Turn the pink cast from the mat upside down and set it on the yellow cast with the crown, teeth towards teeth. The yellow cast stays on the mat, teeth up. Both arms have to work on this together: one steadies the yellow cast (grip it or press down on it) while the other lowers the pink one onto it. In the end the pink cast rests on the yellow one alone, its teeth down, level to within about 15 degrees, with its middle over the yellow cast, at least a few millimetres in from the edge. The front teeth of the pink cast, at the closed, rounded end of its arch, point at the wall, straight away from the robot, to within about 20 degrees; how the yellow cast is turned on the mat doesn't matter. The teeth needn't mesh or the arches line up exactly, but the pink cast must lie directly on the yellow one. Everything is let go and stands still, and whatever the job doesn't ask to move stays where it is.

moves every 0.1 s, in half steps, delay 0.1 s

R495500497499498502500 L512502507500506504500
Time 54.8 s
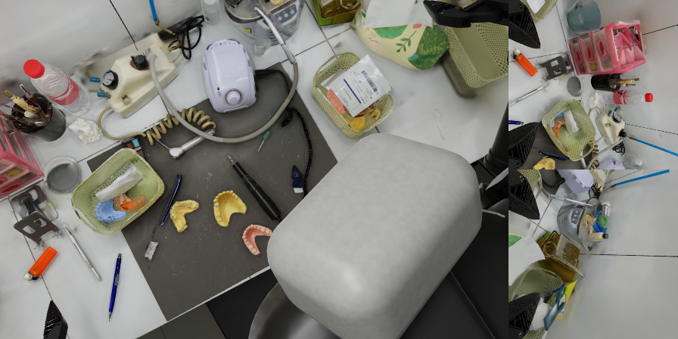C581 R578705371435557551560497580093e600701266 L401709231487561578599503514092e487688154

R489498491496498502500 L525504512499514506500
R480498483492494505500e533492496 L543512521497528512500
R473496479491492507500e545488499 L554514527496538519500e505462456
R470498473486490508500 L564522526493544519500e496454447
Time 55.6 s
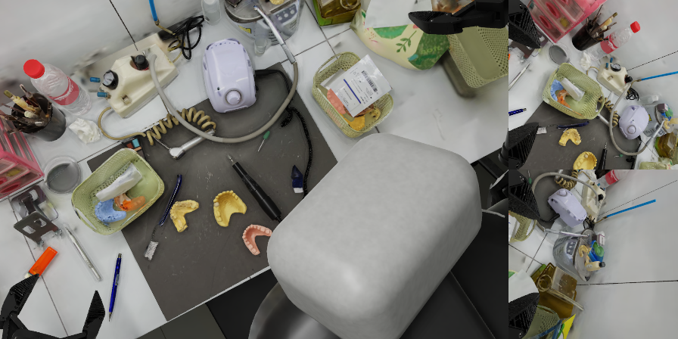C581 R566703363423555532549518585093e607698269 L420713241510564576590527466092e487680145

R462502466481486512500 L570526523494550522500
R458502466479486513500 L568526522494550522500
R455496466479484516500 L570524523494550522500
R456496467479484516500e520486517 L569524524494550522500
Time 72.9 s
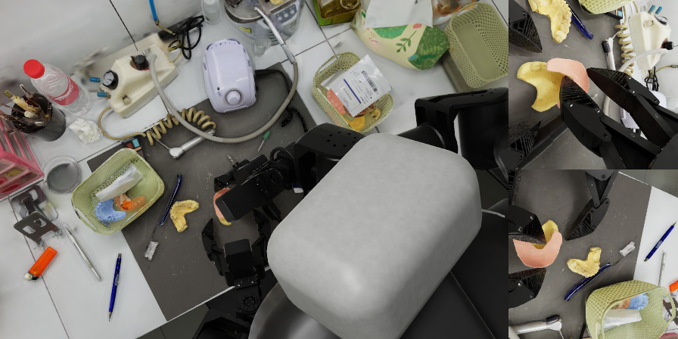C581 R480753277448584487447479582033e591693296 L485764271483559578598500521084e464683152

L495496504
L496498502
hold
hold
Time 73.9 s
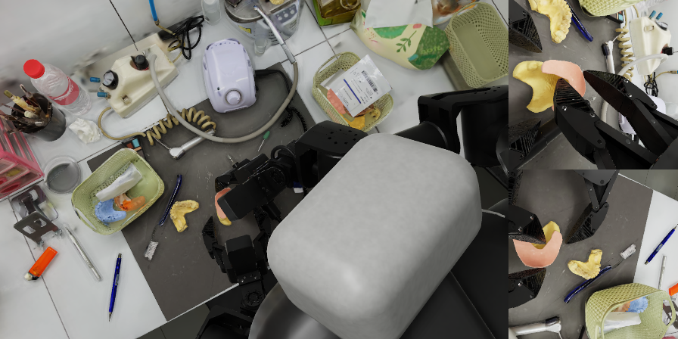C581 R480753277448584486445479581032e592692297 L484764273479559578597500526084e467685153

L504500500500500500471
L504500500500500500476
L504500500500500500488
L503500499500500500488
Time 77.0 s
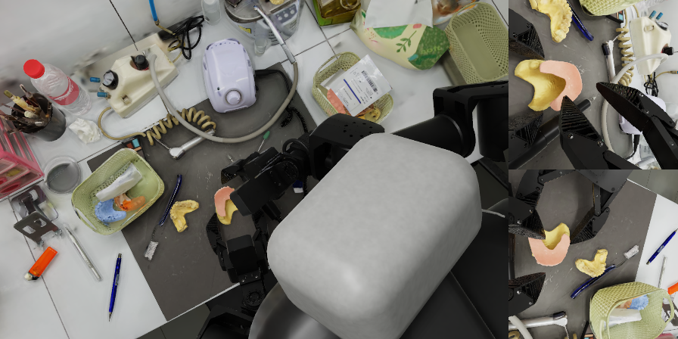C581 R485749282447584486444477579045e598690299 L485764273479559578597500526068e467685153

R521468540 L501500498500500500514
R510486518 L504488486500500500511
R502494508 L508474475501500498505
L512448460
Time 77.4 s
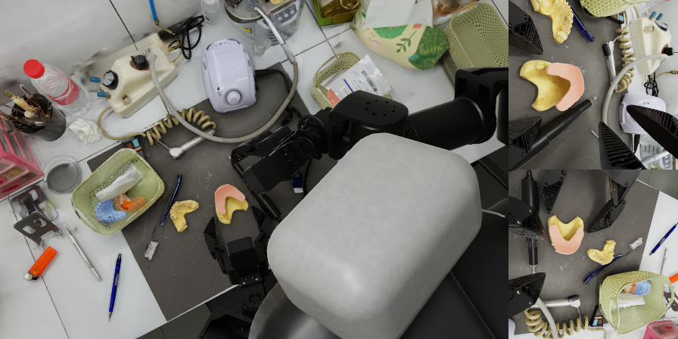C581 R489743288446583487444476579045e604685303 L485763271479559578596500526080e466684152

L512426452
L510434464
L505454480
L500476493e503486488
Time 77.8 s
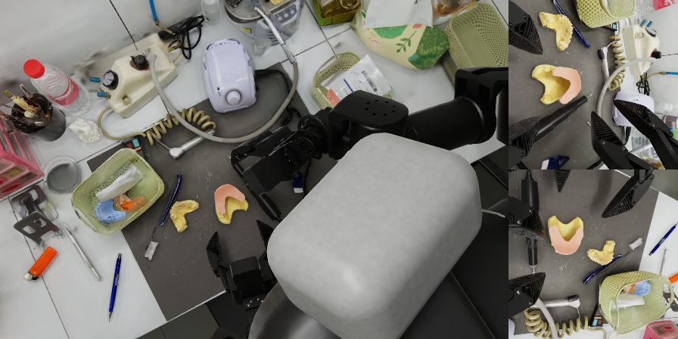C581 R489743288446583487444476579045e604685303 L488752264479559578597500526080e463676146

L498490499e507494492
L497496501
L496496502
L497496501
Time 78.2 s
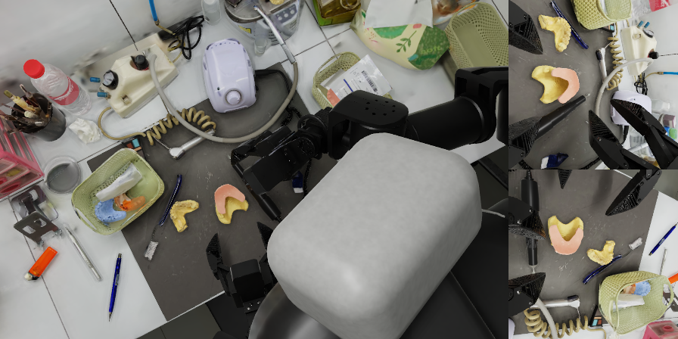C581 R489743288446583487444476579045e604685303 L488750263479559578597500526080e463675145

L499496502
hold
hold
hold
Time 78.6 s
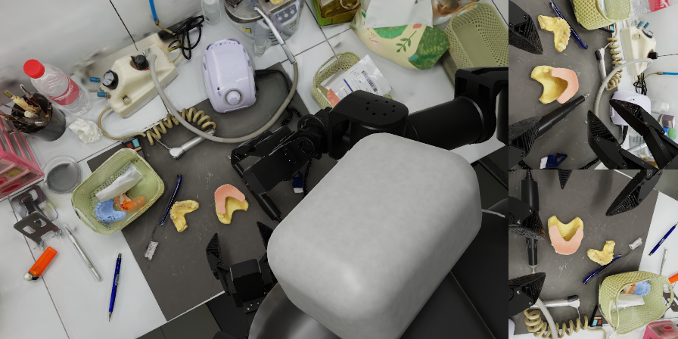C581 R489743288446583487444476579045e604685303 L488750263479559578597500526080e463675144

hold
hold
hold
hold
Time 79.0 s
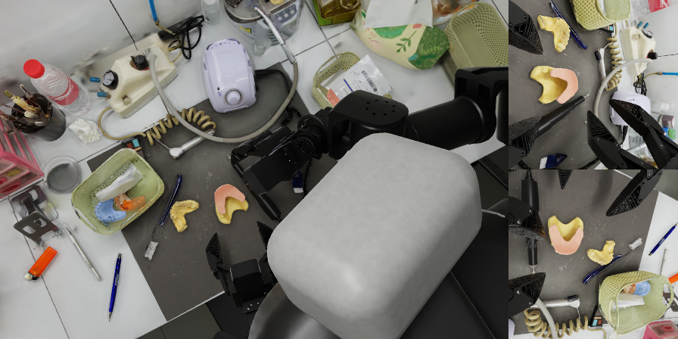C581 R489743288446583487444476579045e604685303 L488750263479559578597500526080e463675144

hold
hold
hold
hold
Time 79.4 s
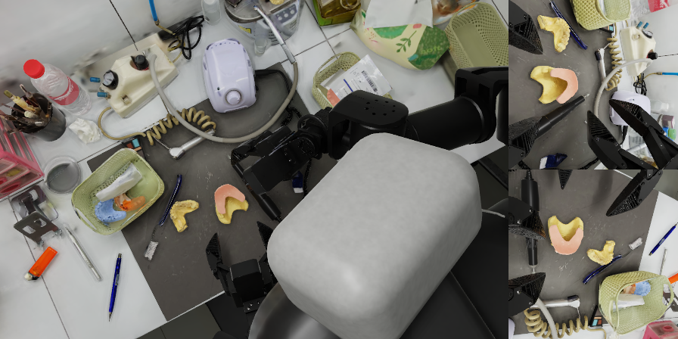C581 R489743288446583487444476579045e604685303 L488750263479559578597500526080e463675144

done
